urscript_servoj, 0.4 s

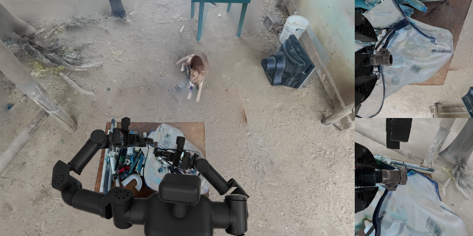R joints -19 -18 43 -114 -99 33 -46, 381 158 204, 38 74 -55, 20 -65 -74, 30. L joints -52 74 -53 -104 153 53 39, 412 206 261, 21 -59 -78, 4 -79 61, 57. Camera -86 -3 1465, 50 3 -87, 4 -100 -1
servoj([-0.3337, -0.3090, 0.7548, -1.9921, -1.7298, 0.5819, -0.8107]) # right
rq_move(182) # right
servoj([-0.9163, 1.3002, -0.9267, -1.8174, 2.6698, 0.9310, 0.6759]) # left
rq_move(116) # left

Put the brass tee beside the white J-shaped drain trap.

rq_move(255) # right
servoj([-0.8807, 1.2376, -0.9526, -1.8238, 2.6140, 0.8641, 0.6648]) # left
rq_move(115) # left
